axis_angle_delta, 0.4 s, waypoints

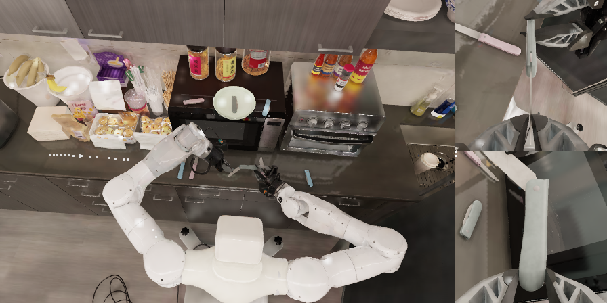R 457 -68 146, 72 62 -31, 49 -14 86, 18. L 425 41 160, -11 -67 -74, -85 -32 42, 1. Camera -84 34 1216, 50 3 -87, 10 -100 2

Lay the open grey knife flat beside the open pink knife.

right position: 1.1 -0.1 2.1; rotation: -0.84 -0.33 0.42 17.4; gripper: 0.0
left position: 0.3 0.1 0.5; rotation: 0.85 0.31 -0.42 8.2; gripper: 0.0
